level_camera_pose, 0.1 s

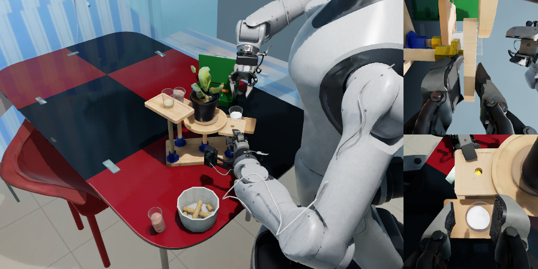R 133 626 982, -18 65 -74, -97 0 24, 41. L 113 710 876, -13 5 99, 0 -100 5, 12. Camera 851, 0 63 78, 100 0 0
R533656496482565426403500524041 L528678469487505599500400505012

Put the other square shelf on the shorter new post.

R533656496482565426403500524040 L529677469487506599500400506000
